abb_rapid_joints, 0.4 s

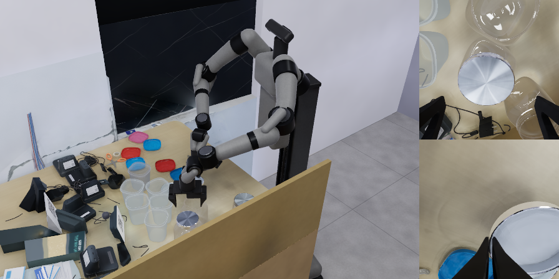R joints -45 22 -80 -97 -35 25 -66, 365 43 66, 1 7 -100, 70 72 5, 3. L joints -51 53 -49 -73 -16 -13 -75, 501 329 184, -3 -6 -100, -94 33 1, 89. Camera 846 1494 1302, -29 -77 -56, -94 35 0
T_ROB_R: MoveAbsJ [-45.0,22.1,-79.8,-97.0,-35.1,24.6,-66.3], vmax, fine, tool0;
T_ROB_R: g_MoveTo 3.2;
T_ROB_L: MoveAbsJ [-51.2,52.8,-49.5,-73.5,-16.0,-12.7,-75.0], vmax, fine, tool0;
T_ROB_L: g_MoveTo 89.5;

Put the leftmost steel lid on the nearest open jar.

T_ROB_R: MoveAbsJ [-41.5,42.2,-72.7,-111.7,-29.3,2.6,-42.4], vmax, fine, tool0;
T_ROB_R: g_MoveTo 0.0;
T_ROB_L: MoveAbsJ [-46.2,62.2,-49.3,-81.6,13.8,-14.4,-75.8], vmax, fine, tool0;
T_ROB_L: g_MoveTo 90.0;
